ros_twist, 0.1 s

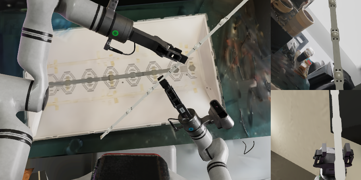R 285 -79 302, 59 55 59, 63 14 -76, 14. L 345 -112 349, -26 -89 -38, -64 -14 76, 37. Camera 158 -3 897, 17 0 -98, 0 -100 0

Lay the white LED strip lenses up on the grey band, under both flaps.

right_twist: {linear: {x: 0.008, y: -0.004, z: -0.005}, angular: {x: -0.01, y: 0.02, z: 0.01}}
right_gripper: {position: 0.000}
left_twist: {linear: {x: -0.005, y: -0.024, z: -0.013}, angular: {x: 0.00, y: 0.00, z: 0.00}}
left_gripper: {position: 0.036}
